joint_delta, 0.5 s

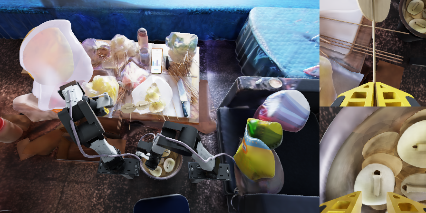R joints 74 124 46 -7 -14 6, 39 67 326, -22 15 -97, 90 -35 -26, 24. L joints 36 99 71 -74 28 113, 257 320 554, 14 -48 -87, -96 -27 0, 1. Camera -138 17 1363, 48 2 -88, 5 -100 0

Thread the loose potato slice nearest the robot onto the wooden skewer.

R507527484503485510499 L500500500500500500499
